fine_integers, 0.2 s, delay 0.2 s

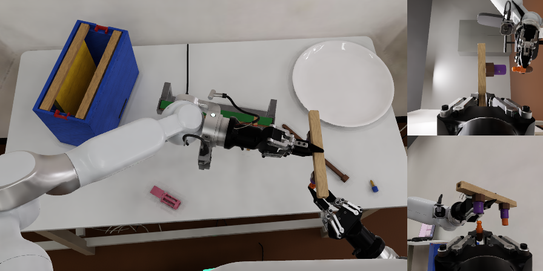R 342 -219 258, 67 66 33, 70 -71 0, 14. L 396 -213 338, -25 -97 0, -1 0 -100, 14. Camera 108 26 1081, 40 -1 -91, -2 -100 0
34229,-21879,25786,-14207,-5833,-19916,1350,39591,-21307,33824,-2525,-20806,20843,1389

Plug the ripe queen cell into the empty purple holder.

34290,-21872,26195,-14116,-5736,-19991,0,39589,-21308,33820,-2529,-20803,20857,0
